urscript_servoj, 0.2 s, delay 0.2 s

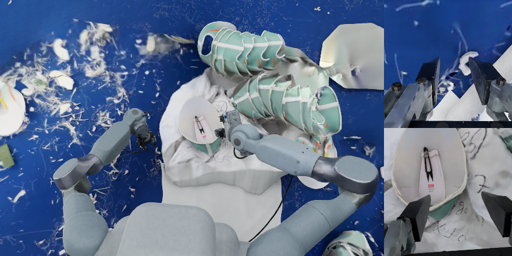R joints 20 40 -83 107 114 -26 39, 491 -146 262, 39 16 -91, 37 -93 -1, 60. L joints 26 -61 30 -58 -142 25 -68, 433 192 36, -16 -13 -98, 67 -75 0, 32. Camera 73 -33 1529, 31 2 -95, 8 -100 1
servoj([0.3482, 0.7031, -1.4516, 1.8633, 1.9971, -0.4543, 0.6808]) # right
rq_move(104) # right
servoj([0.4528, -1.0688, 0.5256, -1.0039, -2.4810, 0.4399, -1.1817]) # left
rq_move(174) # left

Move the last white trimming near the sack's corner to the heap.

rq_move(103) # right
servoj([0.4358, -1.1075, 0.5716, -0.9872, -2.4823, 0.4229, -1.1683]) # left
